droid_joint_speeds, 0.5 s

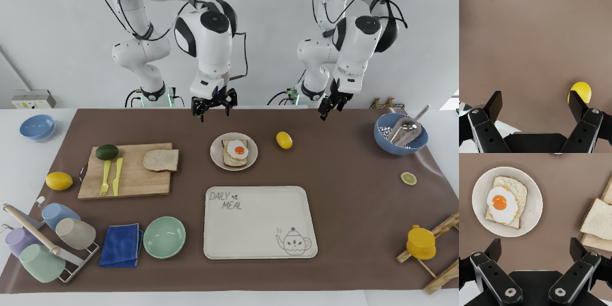R joints 24 -1 12 -107 0 102 19, 433 -87 241, -5 -3 -100, 31 -95 2, 88. L joints -7 -33 -7 -145 -3 114 -40, 372 349 188, 1 2 -100, 53 -85 -1, 84. Camera 1065 -56 889, -59 2 -80, 2 100 1

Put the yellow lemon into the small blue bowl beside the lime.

[0.29, 0.46, 0.18, 0.41, -0.16, 0.09, 0.25, 0.00, 0.24, 0.05, 0.38, 0.09, 0.22, -0.04, 0.49, 0.04]
